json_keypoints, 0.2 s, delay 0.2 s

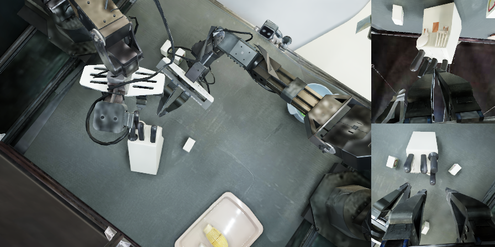R 125 -143 209, 29 13 -95, 48 -88 3, 29. L 95 -90 151, 89 -13 -45, 6 98 -17, 0. Camera 159 27 763, -12 -8 -99, -58 81 0
{"right": {"points": [90.2, -158.1, 322.5, 113.6, -121.5, 207.9, 137.4, -164.7, 209.6]}, "left": {"points": [-11.2, -74.5, 204.7, 95.7, -79.9, 149.6, 94.6, -99.6, 153.0]}}

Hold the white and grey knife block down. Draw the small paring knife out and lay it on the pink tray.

{"right": {"points": [90.3, -158.1, 322.6, 113.7, -121.5, 208.1, 137.4, -164.4, 209.8]}, "left": {"points": [2.8, -76.7, 204.9, 110.0, -84.0, 150.4, 108.7, -103.6, 154.2]}}
